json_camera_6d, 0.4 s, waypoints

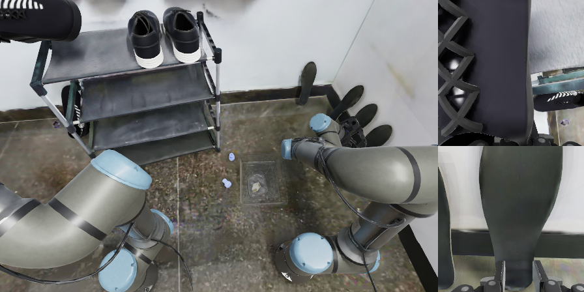R 628 0 1049, 79 29 53, 11 79 -60, 32. L -575 -290 604, 0 -17 99, -6 98 17, 11. Camera 1007, -1 -57 -82
{"right": {"position": [0.628, 0.000, 1.049], "rotation": [0.598, -0.532, -0.599, 0.108, 0.794, -0.598], "gripper": 0.032}, "left": {"position": [-0.575, -0.290, 0.604], "rotation": [0.998, 0.062, 0.011, -0.063, 0.984, 0.168], "gripper": 0.011}}

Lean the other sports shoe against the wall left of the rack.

{"right": {"position": [0.628, 0.000, 1.049], "rotation": [0.598, -0.532, -0.600, 0.108, 0.795, -0.597], "gripper": 0.031}, "left": {"position": [-0.611, -0.254, 0.583], "rotation": [0.938, -0.334, -0.091, 0.345, 0.882, 0.322], "gripper": 0.000}}
